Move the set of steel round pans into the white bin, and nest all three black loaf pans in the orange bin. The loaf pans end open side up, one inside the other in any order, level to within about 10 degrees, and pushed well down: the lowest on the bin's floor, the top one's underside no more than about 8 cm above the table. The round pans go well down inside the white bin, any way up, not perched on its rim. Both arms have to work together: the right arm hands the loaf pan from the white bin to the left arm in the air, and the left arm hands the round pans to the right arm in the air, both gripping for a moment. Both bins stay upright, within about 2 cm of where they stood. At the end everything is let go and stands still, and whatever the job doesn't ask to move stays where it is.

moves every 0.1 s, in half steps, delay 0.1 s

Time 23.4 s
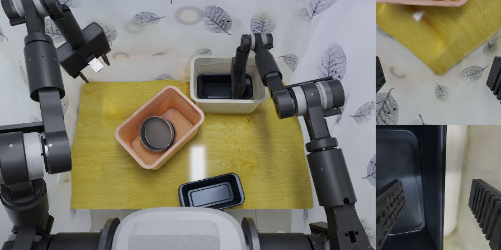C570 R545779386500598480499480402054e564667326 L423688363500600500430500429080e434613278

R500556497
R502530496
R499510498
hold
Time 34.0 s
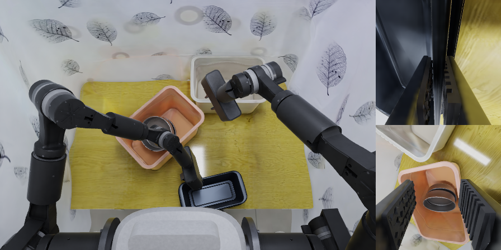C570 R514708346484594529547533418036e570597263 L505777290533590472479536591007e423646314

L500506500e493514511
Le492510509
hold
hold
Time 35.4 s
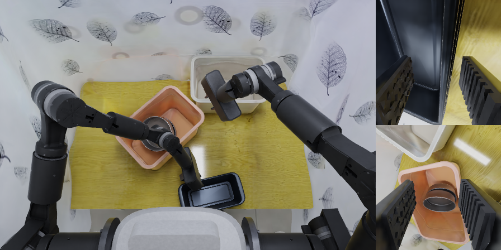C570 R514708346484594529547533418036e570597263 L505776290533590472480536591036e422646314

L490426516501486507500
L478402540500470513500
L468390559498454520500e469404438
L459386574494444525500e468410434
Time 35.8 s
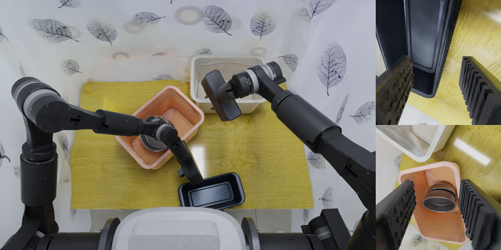C570 R514708346484594529547533418036e570597263 L501758296529593476456535582036e419631305

L456384583490438526500
L455400587487434526500
L453418586485434522500
L450464585481434521500e492496499
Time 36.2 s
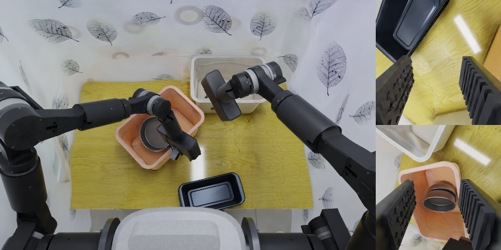C570 R514708346484594529547533418036e570597263 L491737311521595477417530548036e415619295

L450500585477432519500e492520529
L451538580472432512500
L451560580471432508500
L454562570471440505500
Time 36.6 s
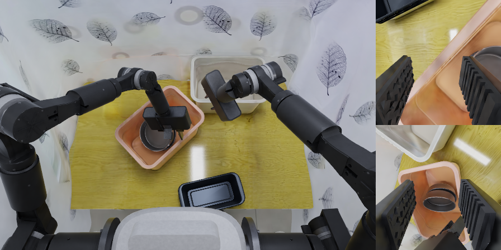C570 R514708346484594529547533418036e570597263 L483740327524593471403525502036e414622299

L457554562473446501500
L470538542482462499500
L480526526489478499500
L492512512494490499500e482516517
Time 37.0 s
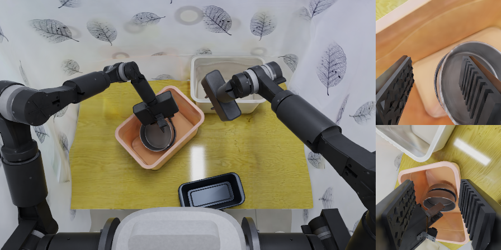C570 R514708346484594529547533418036e570597263 L475750338534588466409522465036e409632309

L497504502e489508509
hold
hold
hold
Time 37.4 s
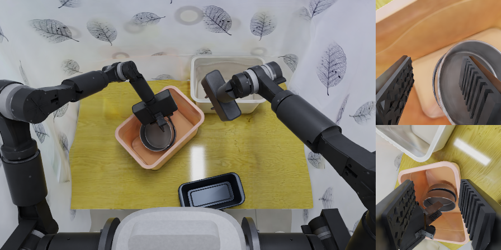C570 R514708346484594529547533418036e570597263 L475750338534587466409521463036e408634311

hold
L501512504
L502524509
L504550515
L506570521
L507572518
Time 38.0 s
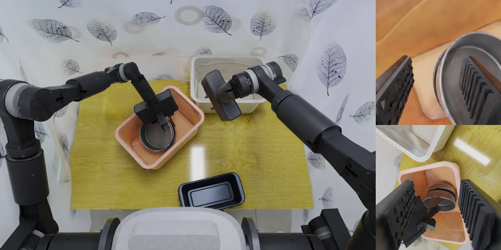C570 R514708346484594529547533418036e570597263 L476759342535587466410522463036e409639315

L505564516
L503540510
L502522503e494524515
L500508500e491514507
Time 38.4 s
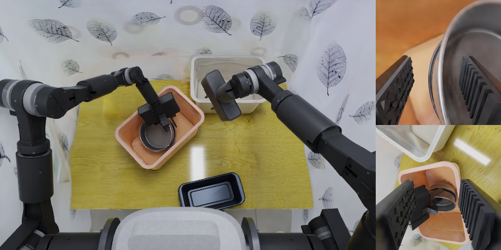C570 R514708346484594529547533418036e570597263 L476768344534588466409521463036e410647319

hold
hold
hold
hold
R500500503497506500500 L500500500499500498464
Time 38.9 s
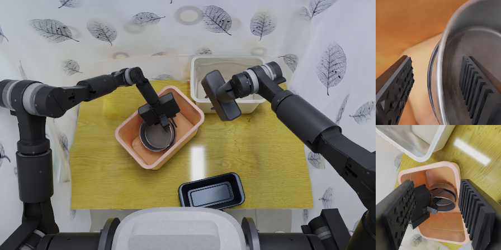C570 R514708346484594529547533418036e569598263 L476768344534587465410521463036e409648320

R499502508494514499500 L500500500497500500464
R498504520489532499500 L500500500500500500480
R496506527483546501500 L500500500500500500496
R493508536480558503500
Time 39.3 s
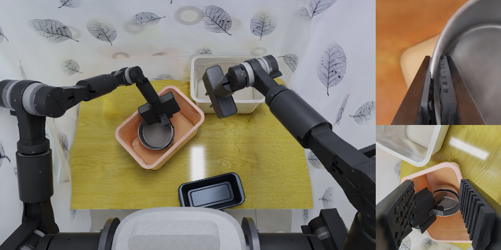C570 R514708349489597524527526407036e563600266 L477768344535587465410522463005e409648320

R491510540477566506500
R491512543479566509500e473538562 L500490500
R491514543479568512500e491536566 L500478500
R490514542480568516500 L501448502e486472488
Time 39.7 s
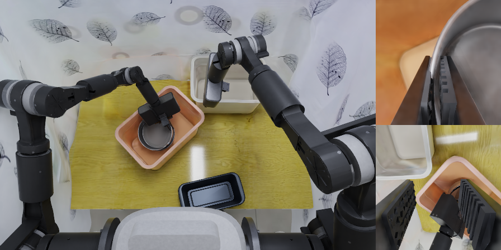C570 R511710357491599512475509404036e555607275 L476767344535587465410521463005e409646319

R491512543484566518500 L501424502e484458480
R492512542486568521500 L501404502
R492512542487568523500e521516537 L500394503
R494510538492560522500e523508525 L501388504
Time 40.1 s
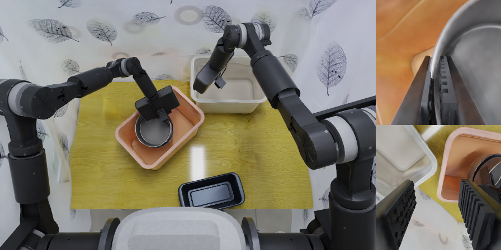C570 R509712366481598508430492429036e556612284 L476749343534587464409521463005e407637314

R493508533496552521500 L501388504
R499506521497536512500 L502398512504494502496
R502504512498520507500 L504408517505486503496
R499502506500508503500 L509432534509470508496
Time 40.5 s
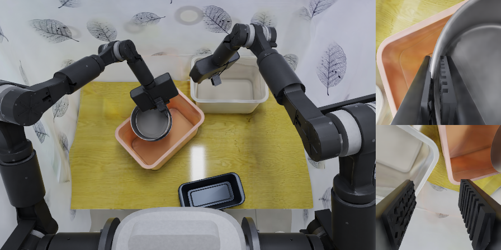C570 R508712371473595513415482451036e558613286 L477728345535588467411520459005e407627306

L511452550512454511496
L515472560515442509496
Re487500493 L517484566516434508496
Re487500493 L515488567515432503496
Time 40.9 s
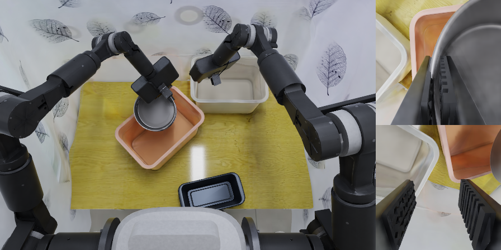C570 R508712372472595513414481452036e558613286 L480721356538592488430520431005e411620298

L516488569514432499496
L515488567514432492496
L515490567514432489496e528488470
L515492557512440486496e516494482
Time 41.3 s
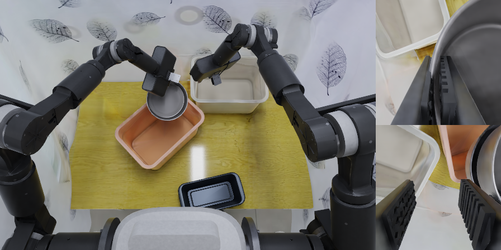C570 R508713372472595513414482452036e557613286 L483719374539589523482532407005e419615289

L516492552511450481496
L509496534507466487496
L507498518504480492496
L505498509502490496496
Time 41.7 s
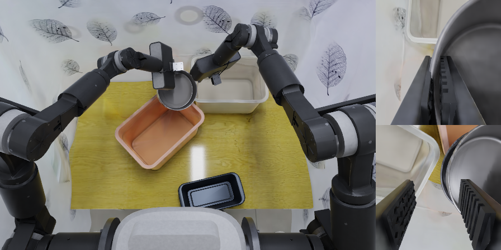C570 R508713372472595513414482453036e557613286 L486718382539583539512538408005e422615287

Le492500506
Le489500506
hold
hold
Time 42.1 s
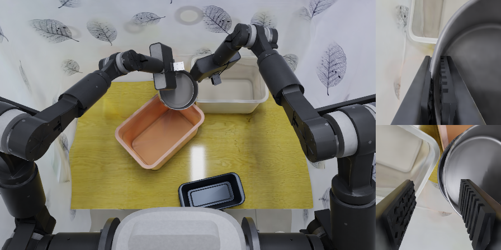C570 R508713372472595513414482452036e557613286 L486718382539583539513538408005e421615287

hold
hold
hold
R494508502501502502500
R485518504504502502500
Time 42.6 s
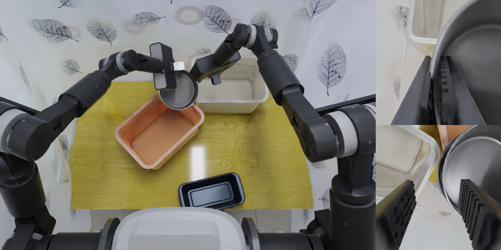C570 R508713372472595514414481453036e556614286 L486718382539583539513538408005e421615287

R475542507
R468562508503500500500
R472568507
R480562503
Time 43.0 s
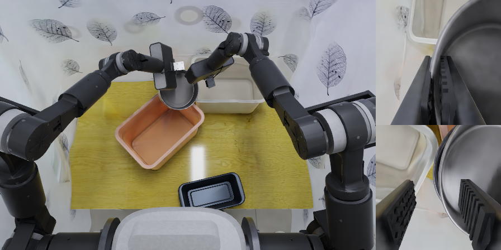C570 R503723374472594517414482453036e554617289 L486718382539583539513538408005e421615287

R487540503
R494520499
R498506501
hold
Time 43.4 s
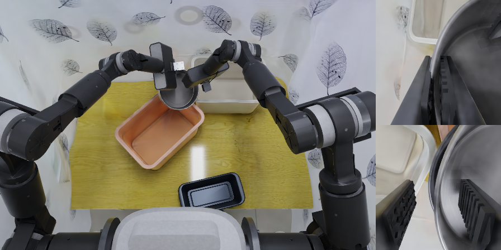C570 R501728374472594516414482453036e552620292 L486718382539583539513538408005e421615287

hold
hold
R499500498501500502464
R500500500500500500464
R500500500500500500480
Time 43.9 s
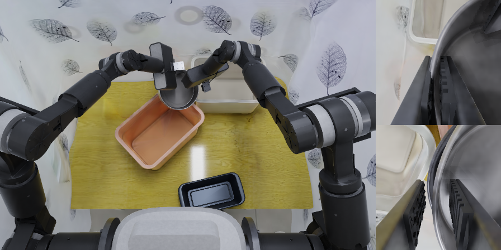C570 R501729374471594516414482453004e552620292 L486718382539583540513538408005e421615287

hold
hold
hold
hold
